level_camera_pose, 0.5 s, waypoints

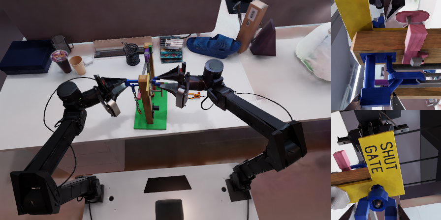R -26 543 452, -100 -2 3, 2 -98 20, 37. L -160 553 455, 88 -2 47, 3 100 0, 28. Camera 863, -2 85 52, 100 2 0
R494636363400498503502402520037 L460638364588498547503600500028

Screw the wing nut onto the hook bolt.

R493636363400499503503483598032 L460638364588497547503600500000
